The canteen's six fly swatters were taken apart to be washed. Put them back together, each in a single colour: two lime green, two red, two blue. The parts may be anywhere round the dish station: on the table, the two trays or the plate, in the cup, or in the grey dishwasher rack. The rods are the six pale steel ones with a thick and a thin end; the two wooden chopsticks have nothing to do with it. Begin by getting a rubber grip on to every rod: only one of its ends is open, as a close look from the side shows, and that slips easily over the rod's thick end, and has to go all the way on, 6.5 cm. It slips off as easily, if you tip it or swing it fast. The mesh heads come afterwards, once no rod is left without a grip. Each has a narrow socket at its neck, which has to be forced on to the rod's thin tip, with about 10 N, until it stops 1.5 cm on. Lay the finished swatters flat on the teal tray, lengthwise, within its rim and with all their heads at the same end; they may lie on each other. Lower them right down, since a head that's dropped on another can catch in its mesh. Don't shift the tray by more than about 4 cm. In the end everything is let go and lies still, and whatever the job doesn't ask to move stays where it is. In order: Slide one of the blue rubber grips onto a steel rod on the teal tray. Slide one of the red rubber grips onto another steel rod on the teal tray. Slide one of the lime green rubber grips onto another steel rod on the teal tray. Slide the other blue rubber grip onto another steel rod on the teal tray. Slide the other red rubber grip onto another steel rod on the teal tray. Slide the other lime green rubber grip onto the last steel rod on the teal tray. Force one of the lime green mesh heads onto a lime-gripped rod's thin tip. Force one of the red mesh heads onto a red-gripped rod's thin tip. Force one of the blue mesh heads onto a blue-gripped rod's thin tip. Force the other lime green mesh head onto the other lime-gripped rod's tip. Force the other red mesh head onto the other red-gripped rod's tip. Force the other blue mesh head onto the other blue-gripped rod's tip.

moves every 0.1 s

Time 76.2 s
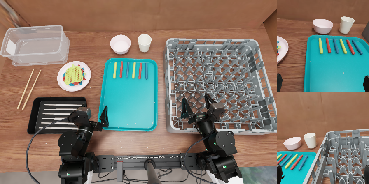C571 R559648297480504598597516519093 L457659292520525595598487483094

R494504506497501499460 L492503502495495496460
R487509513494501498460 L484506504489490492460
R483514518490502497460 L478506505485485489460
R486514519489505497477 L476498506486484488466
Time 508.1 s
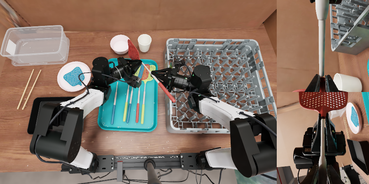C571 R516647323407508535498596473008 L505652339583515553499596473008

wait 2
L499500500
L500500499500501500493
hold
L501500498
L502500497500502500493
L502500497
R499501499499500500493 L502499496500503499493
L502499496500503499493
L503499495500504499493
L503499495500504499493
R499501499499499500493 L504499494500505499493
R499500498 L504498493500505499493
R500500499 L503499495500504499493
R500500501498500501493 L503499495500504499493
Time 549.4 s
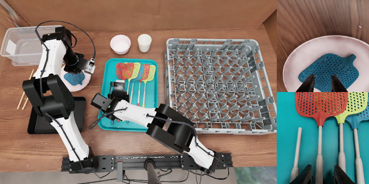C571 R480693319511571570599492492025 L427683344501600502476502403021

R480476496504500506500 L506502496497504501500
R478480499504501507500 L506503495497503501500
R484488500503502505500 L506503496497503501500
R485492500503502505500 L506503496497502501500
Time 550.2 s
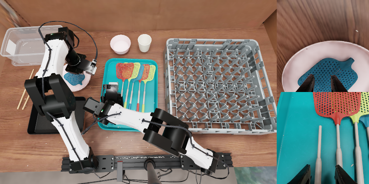C571 R473691316509568572600495493027 L428684343501600499473500404021

R493501502501502504500
R492502502501502504500
R492499502501501504500
R492495502501501505500
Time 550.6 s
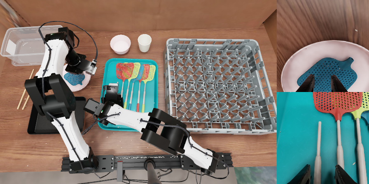C571 R473693316509569572600494493027 L428684343500600499473499404021

R492492503502501505500
R493493502501501504500
R494493502501501504500
R494493502501501504500
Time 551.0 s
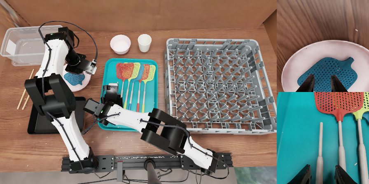C571 R472693316509568573600495493027 L428684343500600499473499404021

R495494502501502504500
R495494502501501503500
R497496501
hold
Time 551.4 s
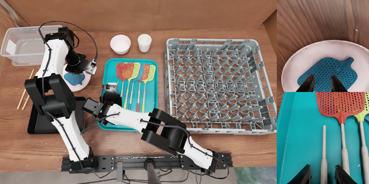C571 R471691317507568573600498492027 L428684343500600499473499404021

hold
hold
L494505490500497500479
L487510479500494500479
L482513469499491500500
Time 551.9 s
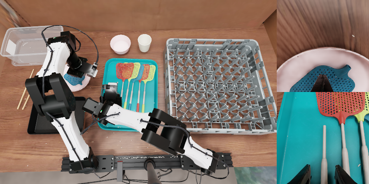C571 R471691316507568573600498492027 L428689339501600496473496404000

L477504468502488501500
L479492480504490501500
L482493483504491502500
L485499485504493501500
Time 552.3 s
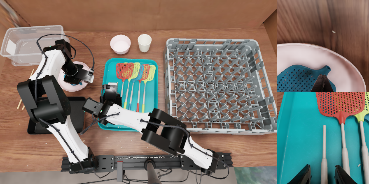C571 R471691316507568573600498492027 L424692333501600496480496402000

L488499485503494501500
L488500487503495501500
L489499491504496501500
L490497492503496501500
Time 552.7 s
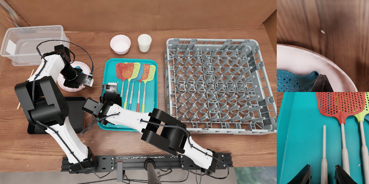C571 R471691316507568573600498492027 L422696329501600496483496402000

L492497494503497501500
L493497497503497501500
L494497496503497501500
L494499496503497501500
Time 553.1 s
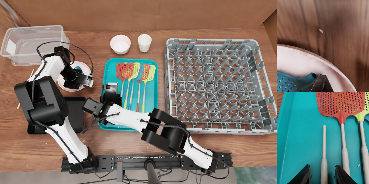C571 R471691316507568573600498492027 L421698329501600497483497401000

L494501496502497501500
L494499496502497501500
L494500496502497501500
L494502495501497501500
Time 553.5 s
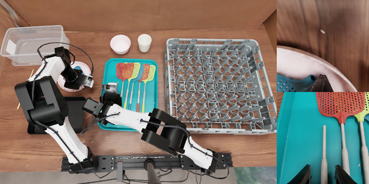C571 R471691316507568573600498492027 L421699330501600498483498401000

L494501494
L494500494
L494500494
L494500494
L494501494
L495501494
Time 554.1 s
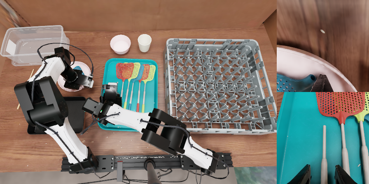C571 R471691316507568573600498492027 L421699330501600499484499401000

L495501494
L496501495
L498501497
L499501498
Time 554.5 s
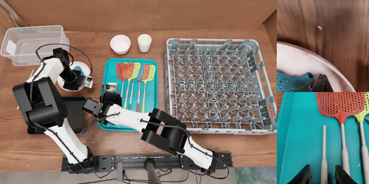C571 R471691316507568573600498492027 L420699329501600499485499401000

L500501498
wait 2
L501499503500501500500
L502498507
L506498510500502500500
L509498513501503500500
L513498518501504500500
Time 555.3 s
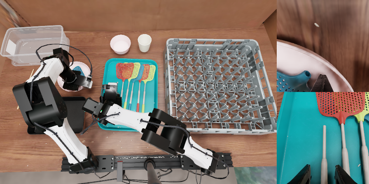C571 R471691316507568573600498492027 L419699328499600498486498401000

L515498520502504499500
L518498523502505499500
L520498523502505498500
L520498524502505498500
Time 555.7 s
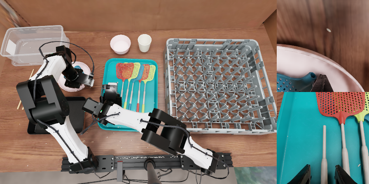C571 R471691316507568573600498492027 L421699331498600497484497401000

L520498524502505498500
L519498524502505498500
L519498523502505498500
L517498522503505498500
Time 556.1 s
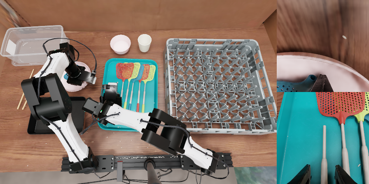C571 R471691316507568573600498492027 L424699335498600497481497402000

L516498521503505498500
L515498518502504498500
L514498516502504497500
L514488513502504497500
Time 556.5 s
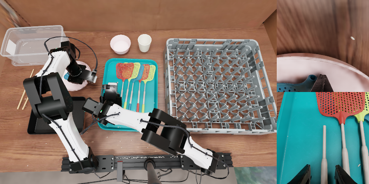C571 R471691316507568573600498492027 L424698337498600497480496402000

L513478513502504497500
L514472517503506498522
L514469523505507498522
L515472524505508498514
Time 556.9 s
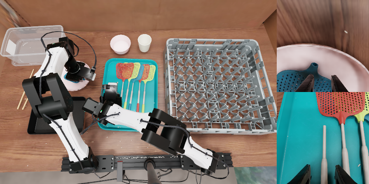C571 R471691316507568573600498492027 L424692338498600495479495402022

L516476523505508498500
L516485519504507497500
L515493515503506497500
L514498512502506497500
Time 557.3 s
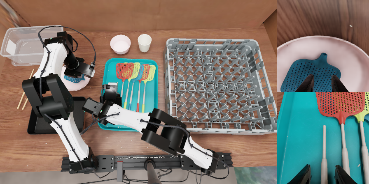C571 R471691316507568573600498492027 L425687340497600497477497403022

L514498511502506497500
L514497511502505497500
L514497511502505497500
L513498509502504497500
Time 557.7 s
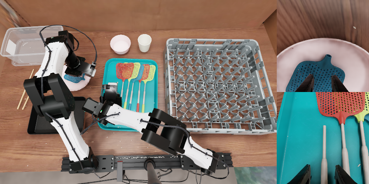C571 R471691316507568573600498492027 L427687342498600498474498403022

L509499505501503497500
L505500503
L502500501
hold
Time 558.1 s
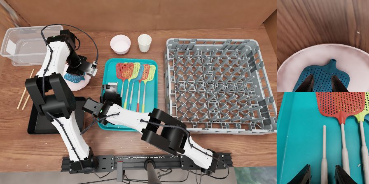C571 R471691316507568573600498492027 L428687343500600499472499404022

hold
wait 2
L496507496500499501508
L493515492500498501508
L491521488
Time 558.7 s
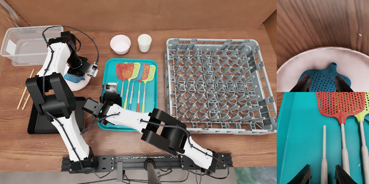C571 R471691316507568573600498492027 L429690342501600499472499404030

L490519487
L492514491
L491511493
L491508495
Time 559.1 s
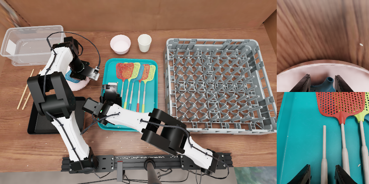C571 R471691316507568573600498492027 L429696341501600498472498404030

L491507495
L491506495
L491505494
L493504498500498501495
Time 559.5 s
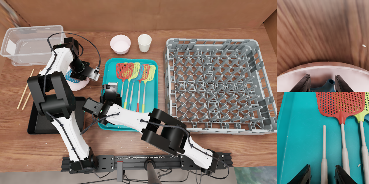C571 R471691316507568573600498492027 L429697341501600499472499404029

L495504501500499501495
L496504504500500501492
L497504507500501501494
L496501508
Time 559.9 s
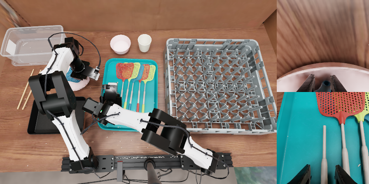C571 R471691316507568573600498492027 L429698342501600499471499404020

L496500508
L498499507500501501500
L498500506
L499502504
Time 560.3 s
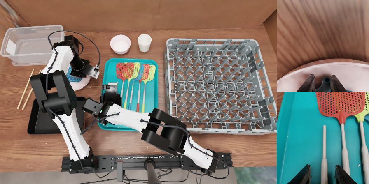C571 R471691316507568573600498492027 L428697344501600499471500404020

L500503504
L500503502
L500503501
L499502501
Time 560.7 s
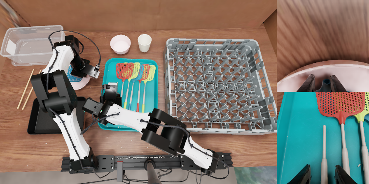C571 R471691316507568573600498492027 L428698345501600499470499405020

L499502501
L499502501
hold
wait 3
L497499499
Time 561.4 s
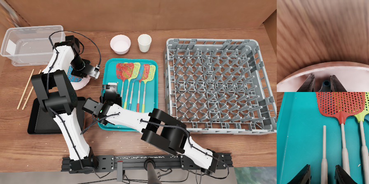C571 R471691316507568573600498492027 L429698345500600499470499405020

L495498498
L493498498
L491498499
L491499499
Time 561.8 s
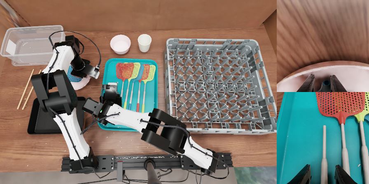C571 R471691316507568573600498492027 L428698345500600499469499405020

L492500500
L494500500
L494501499
L494500499
L494500499
L494500499
L494500499
L494500499
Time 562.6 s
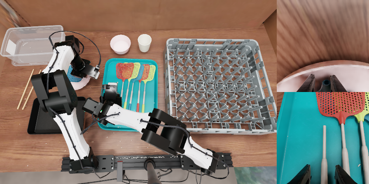C571 R471691316507568573600498492027 L428698345500600499469499405020

L494500499
L496500499
hold
hold
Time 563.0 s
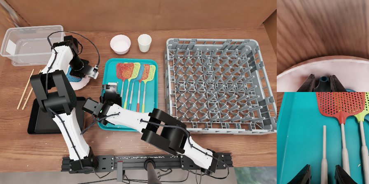C571 R471691316507568573600498492027 L427698345500600499469499405020

hold
R502508498500500500493 L500501499
R504516497500501500493 L499501499
R506523496499501500495 L499501498500499500494
R508529495 L500502498500499500494
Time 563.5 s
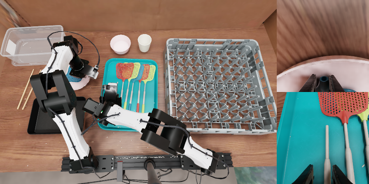C571 R470692317505567574600501492020 L427698345500600499469499405015

R508530496498501497500 L500502498500499500484
R508531496498501497500 L500502498499499500486
R509530496498501496500 L500502497499499500492
R510528495497501495500 L500502497499499500492
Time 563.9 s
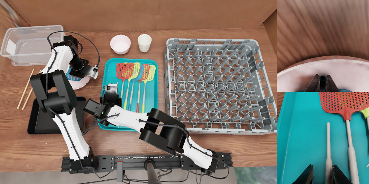C571 R470694317505567574600502492020 L427698345500600499469499405009

R509524495498501495500 L500502497499499500492
R509522496498501496500 L500502497
R509522496498501496500 L500502497
R509522496498501496500 L500502497
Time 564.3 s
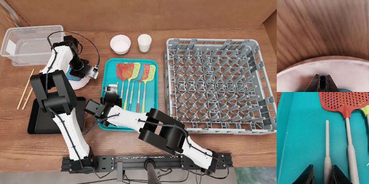C571 R470696317506567574600501492020 L427698345500600499469499405009

R508519496498500497500 L500502497
R505512498 L500501497
R505512497497500498494 L500501497
R504512497496500498494 L500501498
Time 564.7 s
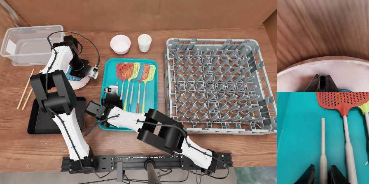C571 R471697316507565576600499491016 L427699345500600500470499405009

R503512497496500499484 L500501498
R502511498496500500486
R502511497496499499492
R501511497496499499493
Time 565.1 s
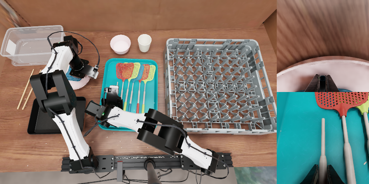C571 R471697316508565576600499491009 L427699345500600500470499405008

R496497500496499499493 L500495502
R490484504496499499493 L499489505
R489469504497499501493 L499477503
R489455505499499504493 L499464507503501500493
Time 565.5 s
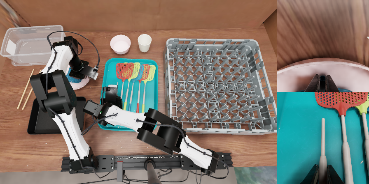C571 R472696316511568572599493492008 L427697342500600493471494405008

R498447505499498513493 L507454511509501497493
R506439507499498522493 L515447514515501494493
R516435507497497527493 L529444515520503490493
R519432510498497529493 L541446515523505486493
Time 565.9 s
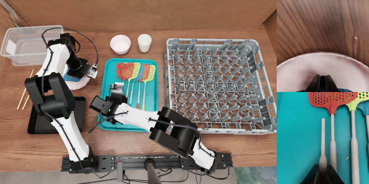C571 R477691315499575566599509492008 L429689341505600501471502404008

R519434509499496529493 L549453514523507483493
R520440506498495528493 L555459512521509481493
R511450505501496520493 L546466511516508485493
R510450505501496520493 L547465511517509485493
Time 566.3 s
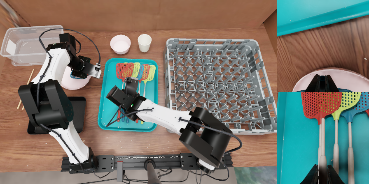C571 R485684315480578560594532491008 L440684342518597515469521407008

R512448506501495523493 L549463512520510485493
R510449506503496519493 L542464509517509488493
R512445509503497521493 L546460509518510487493
R513445507503496524493 L549460510520510485493
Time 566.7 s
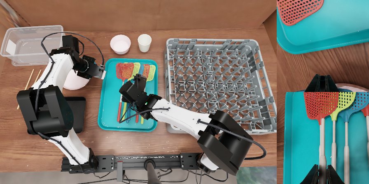C571 R490679315465576554587548490008 L449680344529592527467537413008

R511451505503497519493 L541464508516509487493
R512448507503497521493 L545461506516509486493
R514446506503496525493 L549459508519509484493
R512451505504497520493 L542462506515508487493
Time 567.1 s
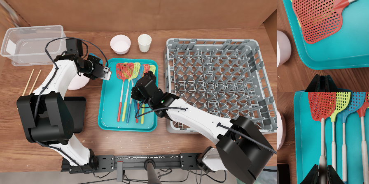C571 R497674316451571550577562487008 L459677345540584537467551420008

R513448505503497521493 L546460504515509485493
R514446504503497525493 L548459506518509484493
R512451504504498521493 L542463503515508487493
R513449503503497522493 L545461500515509485493
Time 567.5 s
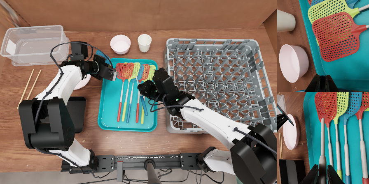C571 R503669316438564546565574484008 L469673346551574545470564429008

R515448502502496524493 L548458502517509484493
R513452502504497520493 L541462500513508487493
R513450501504497521493 L545460498513509486493
R515450501503496523493 L547458501517509484493
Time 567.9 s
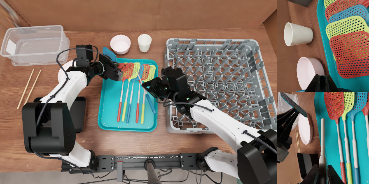C571 R508663316426553542550585480008 L478668347560561552475576440008

R513454502504497519493 L540462498514509487493
R512454501503497520493 L542463494512510486493
R511454500503496522493 L543461496515509485493
R511458501504498518492 L539462495513509487493
